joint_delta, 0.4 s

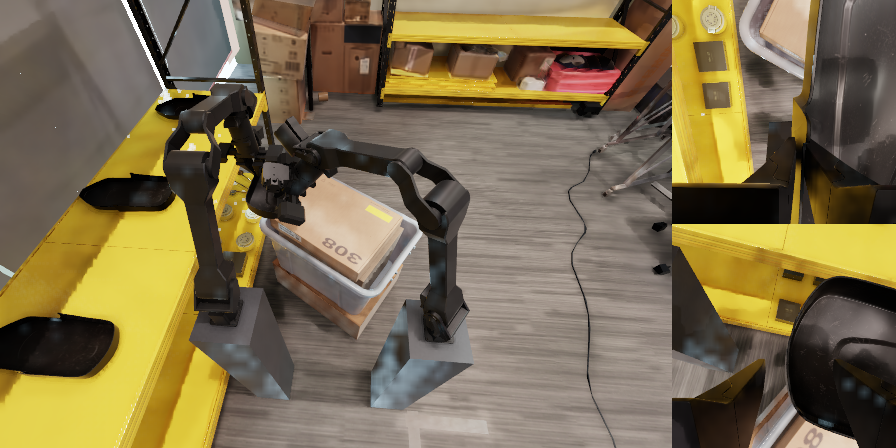R joints 52 109 89 -39 -20 -45, 248 158 221, 3 59 -81, 97 17 16, 43. L joints 2 114 97 -71 4 5, 387 251 188, 5 -6 -100, -6 -100 6, 3. Camera -254 -20 799, 61 3 -79, 7 -100 1

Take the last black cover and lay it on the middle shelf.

R499498506493499499501 L507502501500502505497
